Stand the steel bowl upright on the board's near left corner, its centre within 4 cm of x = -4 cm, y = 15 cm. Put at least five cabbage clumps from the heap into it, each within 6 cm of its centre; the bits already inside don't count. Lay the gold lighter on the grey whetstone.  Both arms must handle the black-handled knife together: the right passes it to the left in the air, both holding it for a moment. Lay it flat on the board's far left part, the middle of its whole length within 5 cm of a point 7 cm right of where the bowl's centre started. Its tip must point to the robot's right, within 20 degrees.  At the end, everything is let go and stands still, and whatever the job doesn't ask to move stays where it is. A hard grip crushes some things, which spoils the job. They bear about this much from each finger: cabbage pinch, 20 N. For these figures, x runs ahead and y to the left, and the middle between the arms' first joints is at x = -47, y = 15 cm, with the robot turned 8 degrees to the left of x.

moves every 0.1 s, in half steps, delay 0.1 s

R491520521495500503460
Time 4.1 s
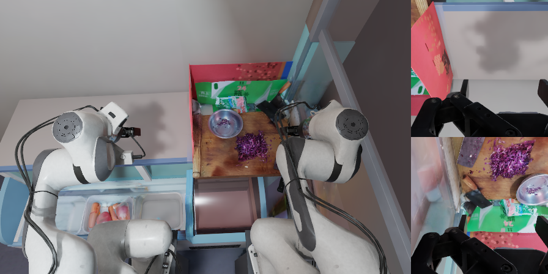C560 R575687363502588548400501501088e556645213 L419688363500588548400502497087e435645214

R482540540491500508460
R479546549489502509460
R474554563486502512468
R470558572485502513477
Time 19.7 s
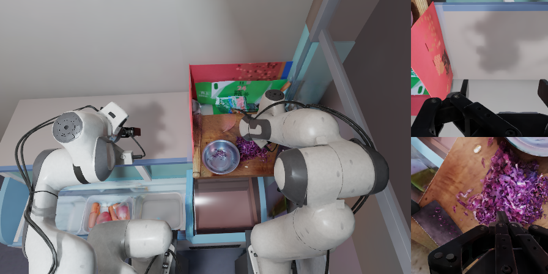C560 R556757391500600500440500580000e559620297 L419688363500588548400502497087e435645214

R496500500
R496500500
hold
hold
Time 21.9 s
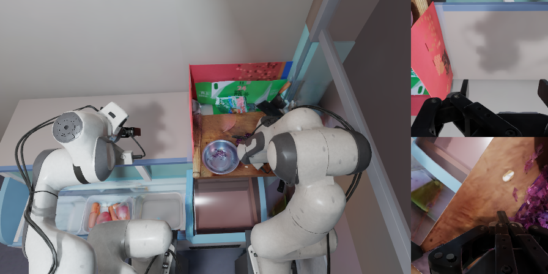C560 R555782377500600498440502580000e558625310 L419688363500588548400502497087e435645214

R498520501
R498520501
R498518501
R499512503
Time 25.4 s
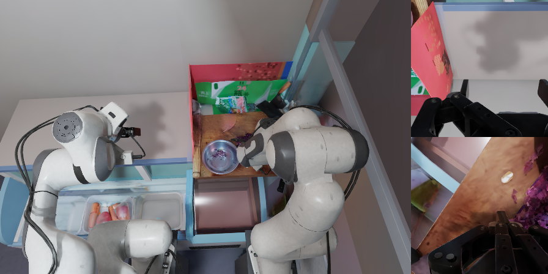C560 R554784378500600500440500580000e558626311 L419688363500588548400502497087e435645214

R493502511
R487504521
R480504530
R474504540
R473508545
R470512549
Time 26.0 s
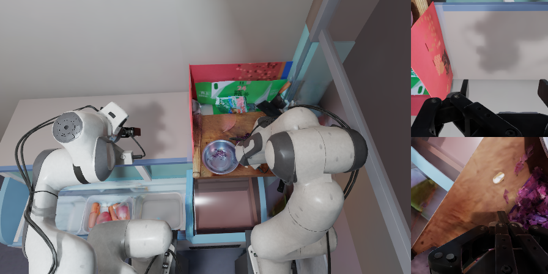C560 R552783380500600501440500580000e557626312 L419688363500588548400502497087e435645214

R470516552
R466518554
R465520557
R464520558497498502500
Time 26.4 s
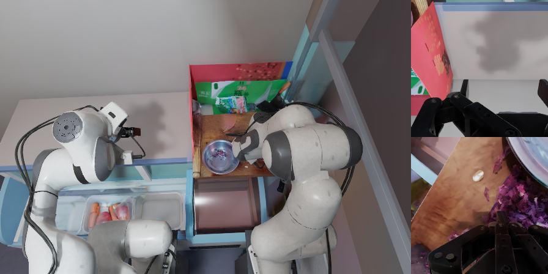C560 R549782386501600501440499580000e556627314 L419688363500588548400502497087e435645214

R464520558
R462520559
R461522557
R458522556498498501500
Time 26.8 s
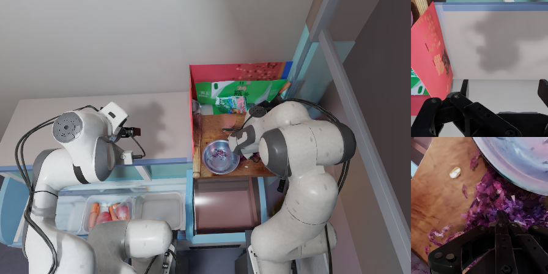C560 R545782392501600501439500579000e554629317 L419688363500588548400502497087e435645214

R457522554
R456522553497496502500
R456522553497494502500
R457522554497494502500
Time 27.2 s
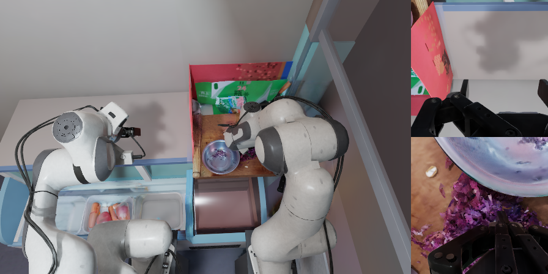C560 R540782398501600501438500578000e553631320 L419688363500588548400502497087e435645214

R456524555498492501500
R455524554498492501500
R455524554498492501500
R456524553498492501500
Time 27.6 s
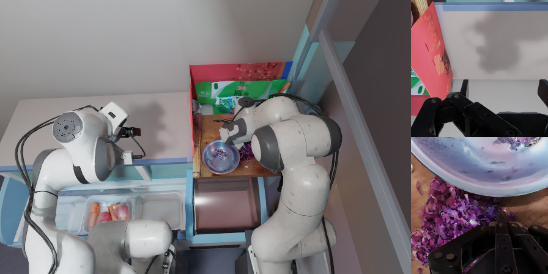C560 R534782404500600501435500576000e551634323 L419688363500588548400502497087e435645214

R456524553497492502500
R456524553497490502500
R468524541497492502500
R477524529498494501500
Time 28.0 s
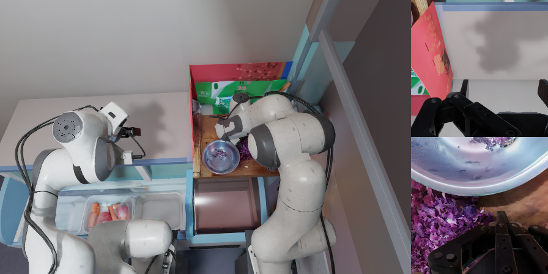C560 R529782410500600501433500574000e549636326 L419688363500588548400502497087e435645214

R487500517
R492472509
R480456518498510501540
R467444528498520501540
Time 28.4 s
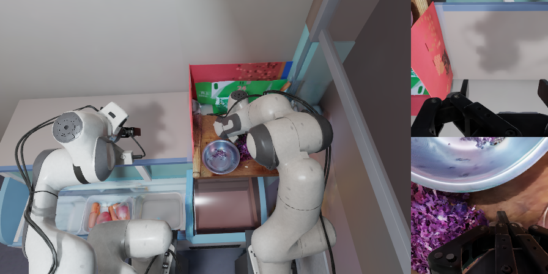C560 R528780412501600501432500574002e549637327 L419688363500588548400502497087e435645214

R452454537498532501540
R443468542499538503532
R452490532498530504523
R456502532498530504514
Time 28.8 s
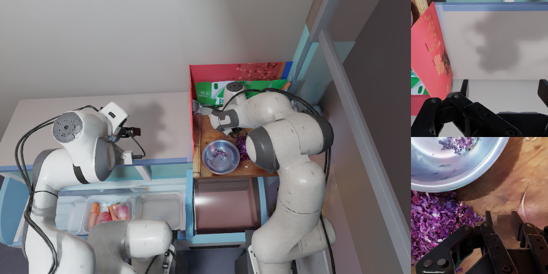C560 R523771417502600501443500582035e547635324 L419688363500588548400502497087e435645214

R461510532496528505505
R462514533496528505500
R463516532496524505500
R466518529498520504500
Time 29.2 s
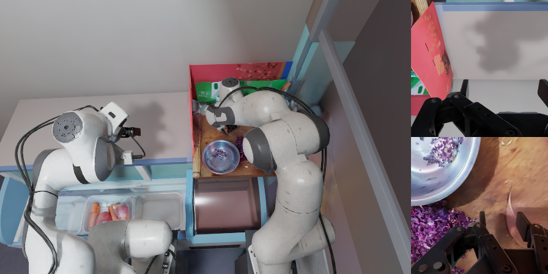C560 R519768419502600501454500589044e545636325 L419688363500588548400502497087e435645214

R467518528498516504500
R470520524498516504500
R470520524496516505500
R470520524496516505500
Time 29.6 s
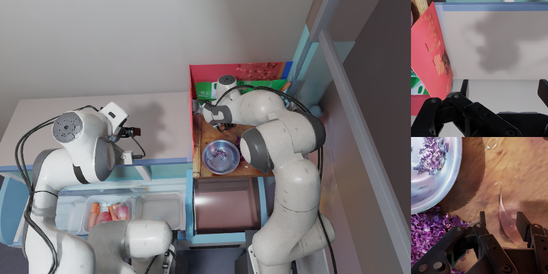C560 R516768422502600501461499592044e544637326 L419688363500588548400502497087e435645214

R475520521496512505500
R478522517498508504500
R482522513498504504500
R485524511496504505500
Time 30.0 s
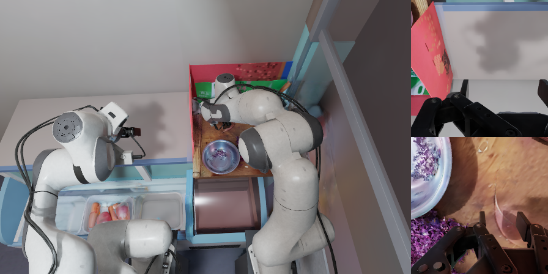C560 R515767423502600501465500594044e543638327 L419688363500588548400502497087e435645214

R485524511496504505500
R485524511496504505500
R487522510
R491516508
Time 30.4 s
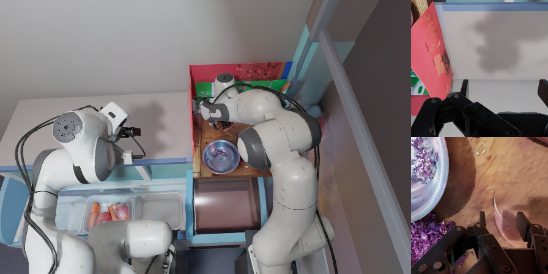C560 R513769424501600500467500594044e542639328 L419688363500588548400502497087e435645214

R495508503
hold
R500496500
R501494497
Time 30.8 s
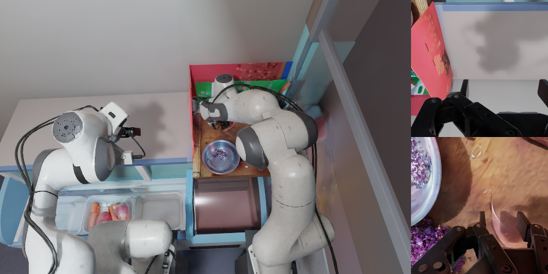C560 R512771425500600499468501595044e542641330 L419688363500588548400502497087e435645214

R501494497
R502496496
R501496495
R502496496
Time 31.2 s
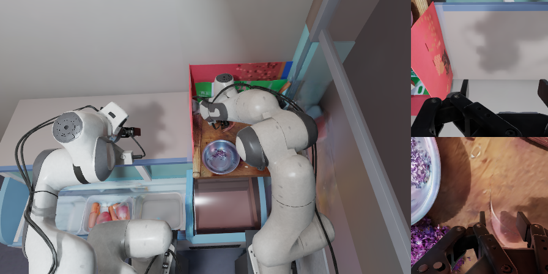C560 R512771425500600499467501595044e542641330 L419688363500588548400502497087e435645214

R502496496
R502496496
R502496496
R522498474500494500460
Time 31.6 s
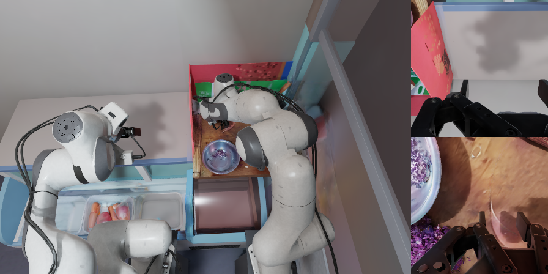C560 R512770425500600499467501594044e542641329 L419688363500588548400502497087e435645214

R543500450500490500460
R543502450502492499460
R553500440503490501469
R557500435505488501478
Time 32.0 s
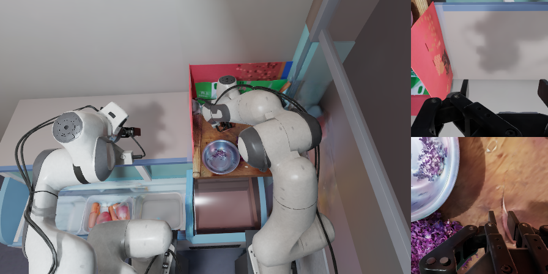C560 R517771420501600497463503593017e543638327 L419688363500588548400502497087e435645214

R564502427505486501488
R570502421505486501500
R571500418505486501500
R571498418505484501500
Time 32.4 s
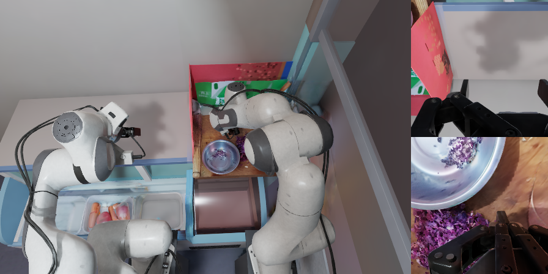C560 R525772411501600497458503591000e547633322 L419688363500588548400502497087e435645214

R569498419505484501500
R569496419507484501500
R570496421507484501500
R570496421507484501500
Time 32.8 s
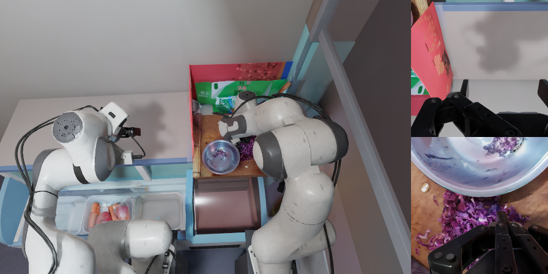C560 R536773399500600497451503587000e551629315 L419688363500588548400502497087e435645214

R568496422507484501500
R569496424507484501500
R550494446507488501500
R548504447507488501500
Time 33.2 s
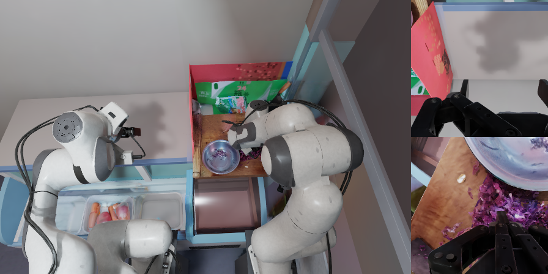C560 R545773388500600496445503584000e555625309 L419688363500588548400502497087e435645214

R547512450509488500500
R539512459509490500500
R532526471507492501500
R521534484506494499500
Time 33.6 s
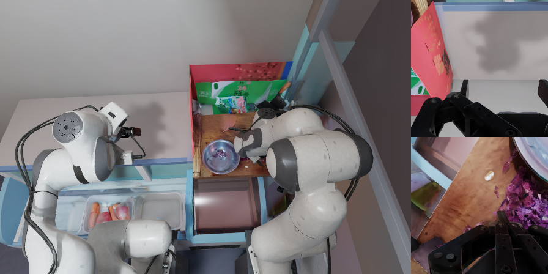C560 R552775380499600497441502581000e557623306 L419688363500588548400502497087e435645214

R515534494506496499500
R510540501506498499500
R509540504
R508538507
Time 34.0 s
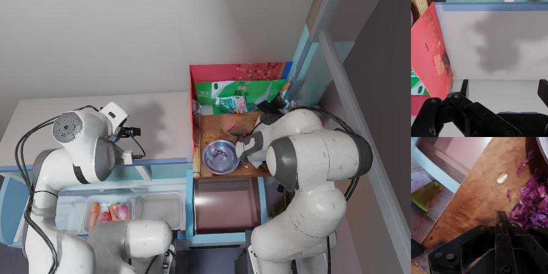C560 R553779377500600498440501580000e557624307 L419688363500588548400502497087e435645214

R508534509
R506530510
R505526513
R503526514
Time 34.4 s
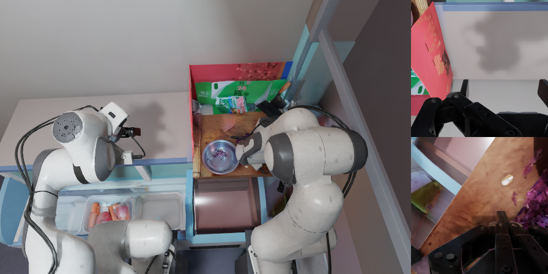C560 R554783377500600498440502580000e557625311 L419688363500588548400502497087e435645214

R502524515
R502526515
R502520515
R500516516
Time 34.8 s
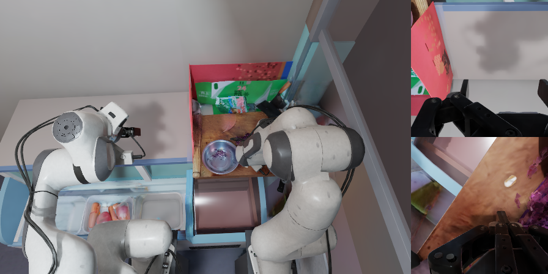C560 R554785376500600498440502580000e556626313 L419688363500588548400502497087e435645214

R501512518
R500512516
R500512516
R500512516
R499512514
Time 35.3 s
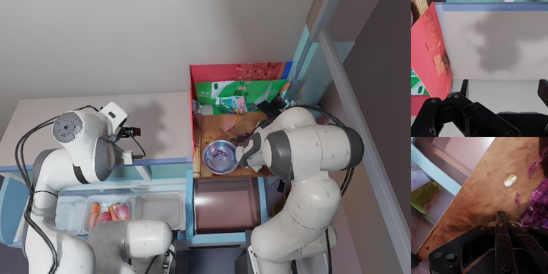C560 R554786377500600499440501580000e556627313 L419688363500588548400502497087e435645214

R499512510
R500500500
hold
hold
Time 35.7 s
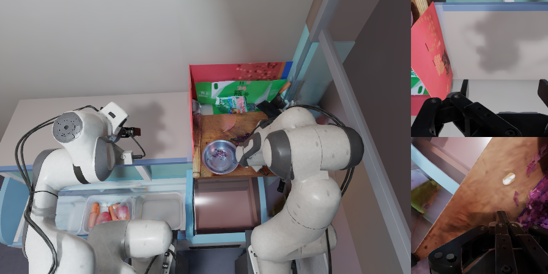C560 R554786377500600500440500580000e556627313 L419688363500588548400502497087e435645214

hold
R498496504
R494494510
R489494518
R484494525
R478496531
R475498533
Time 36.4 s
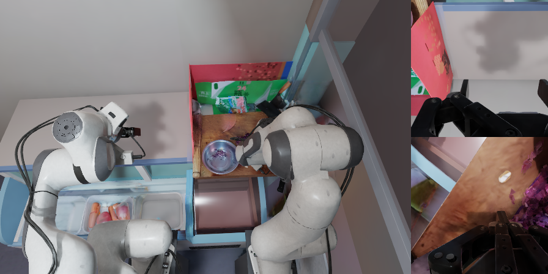C560 R554785379500600501440499580000e556627313 L419688363500588548400502497087e435645214

R472500532
R471502530
R469502531
R468502532495504499500
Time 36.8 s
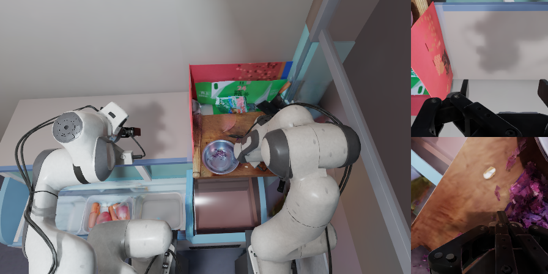C560 R552785384500600502438498579000e556628315 L419688363500588548400502497087e435645214

R468504529495504499500
R470504529495504499500
R474504524496506500500
R479504516496506500500
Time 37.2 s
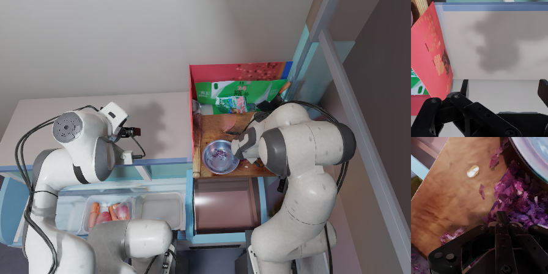C560 R549785388500600501438499578000e554629317 L419688363500588548400502497087e435645214

R479504516497506499500
R478504517497504499500
R474504519
R474504519496504498500
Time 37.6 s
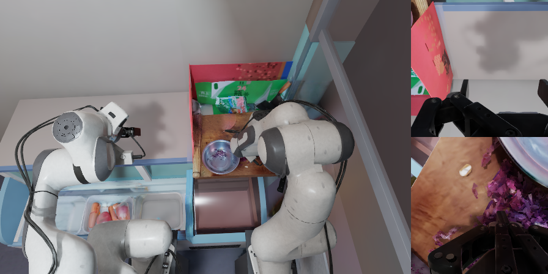C560 R548785389499600501438498579000e554630318 L419688363500588548400502497087e435645214

R478504515496506498500
R483504510496506498500
R487504505496504498500
R488504502496504498500
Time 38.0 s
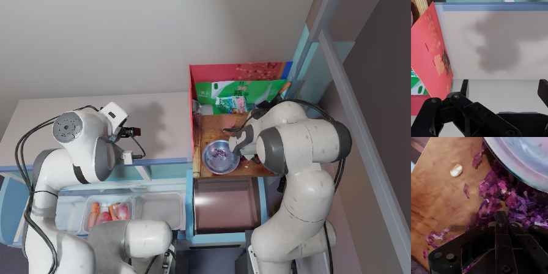C560 R546785391499600502438498579000e553630319 L419688363500588548400502497087e435645214

R489504501496504498500
R489504501
R496504500
hold
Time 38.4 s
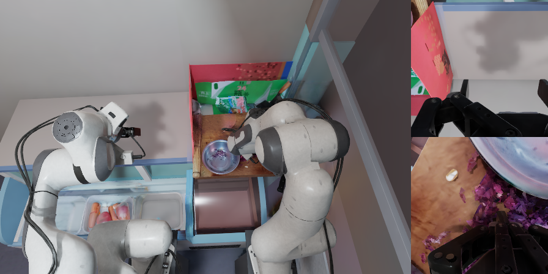C560 R544785391500600500440500580000e553631319 L419688363500588548400502497087e435645214

R505498501
R507496501
R507496501
R504496500
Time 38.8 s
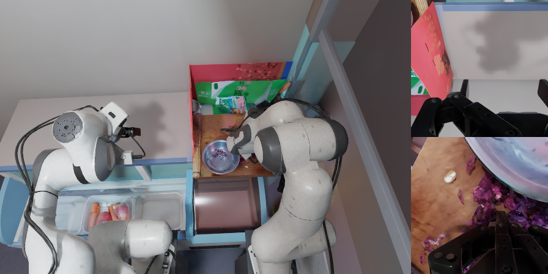C560 R544786392500600500440500580000e552631320 L419688363500588548400502497087e435645214

R504496500
R502496499
hold
R499496498
R499496498
R492496509
R483496519501498502500
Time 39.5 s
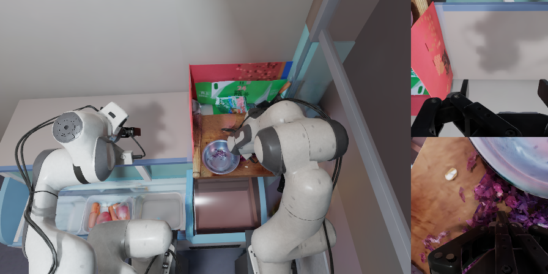C560 R545786392501600500440501580000e552631320 L419688363500588548400502497087e435645214

R476496527
R470498533499496503500
R467504535
R465508536498494501500
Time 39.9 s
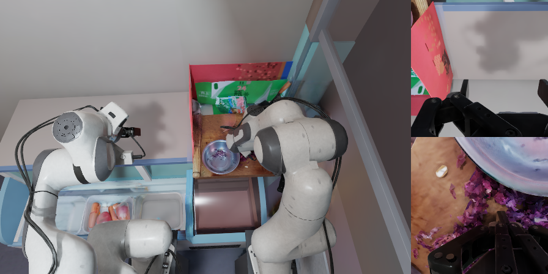C560 R543784395500600501439500579000e552631320 L419688363500588548400502497087e435645214

R464512537498494501500
R462514538498494501500
R462514538498492501500
R460514539498492501500
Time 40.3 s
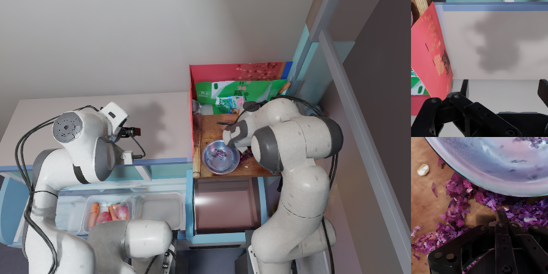C560 R539783400500600500437500578000e551633322 L419688363500588548400502497087e435645214

R461514541498492501500
R461514541498492501500
R461514541498492501500
R462514538498492501500
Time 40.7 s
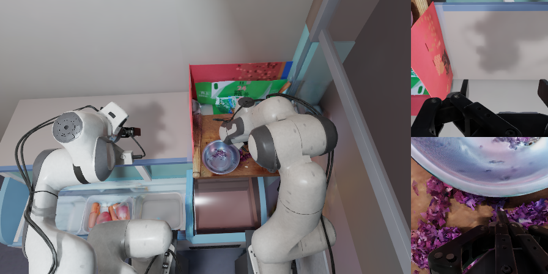C560 R534783405500600500435500576000e549635324 L419688363500588548400502497087e435645214

R468516529498494501500
R473516525498494501500
R476516523498494501500
R477514520498494501500
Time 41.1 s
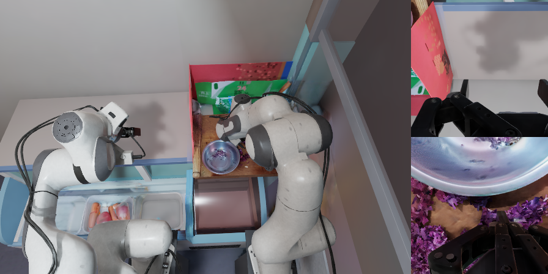C560 R531783409500600500433500574000e548637327 L419688363500588548400502497087e435645214

R477514520498494501500
R480514514
R484516512
R484518509
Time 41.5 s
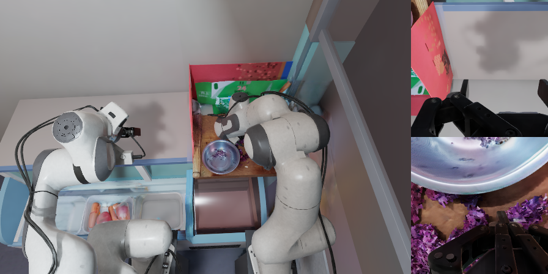C560 R529783411500600500432500573000e547638328 L419688363500588548400502497087e435645214

R488520507
R490522503
R489520501
R489518501
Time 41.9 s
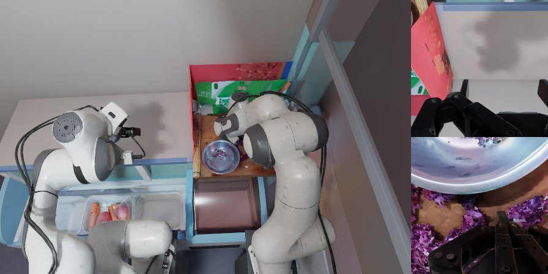C560 R529784412500600500432500573000e547639328 L419688363500588548400502497087e435645214

R489516501
R489516501
R489516501
R489516501
R489516501
R489516501
R491516500
R491516500
R491516500
R491516500
R491516500
R492488502
R494460501
R489438504501506502500
R485420506501516502500
R479424507501532502540
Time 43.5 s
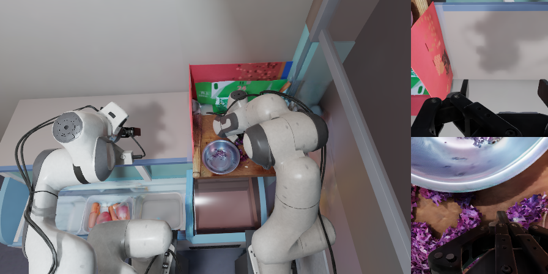C560 R527782413500600500432500573000e547638328 L419688363500588548400502497087e435645214

R473434509500542500540
R479454503500536500540
R479468503498536501532
R483474503499536503523
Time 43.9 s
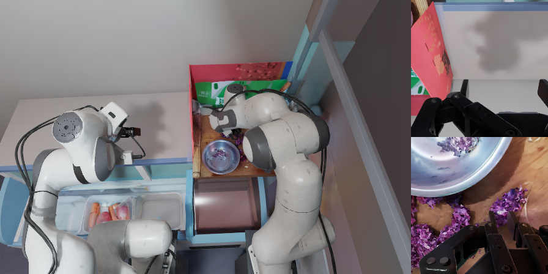C560 R523774416501600500443500582026e546636325 L419688363500588548400502497087e435645214

R484474504499536503514
R487476505499530503505
R487478505499528503500
R487480505499528503500
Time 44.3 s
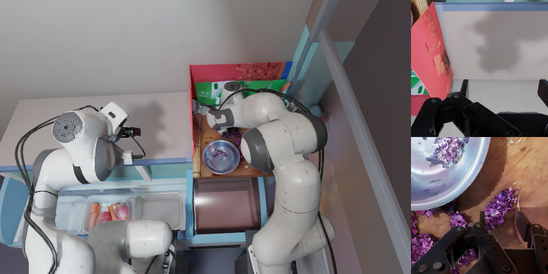C560 R521772417501600500455500589045e544636325 L419688363500588548400502497087e435645214

R487480505498528501500
R487482505498526501500
R490486503499520503500
R495490503499514503500
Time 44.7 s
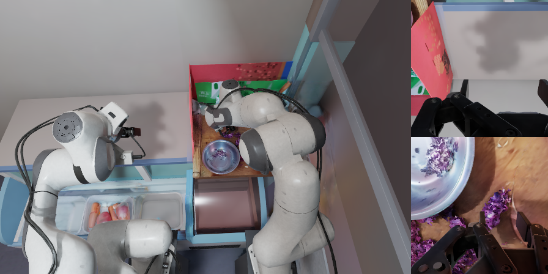C560 R519771418501600501464500593045e543636325 L419688363500588548400502497087e435645214

R500494500498510504500
R502494499498508504500
R502494499499508503500
R502492499499508503500
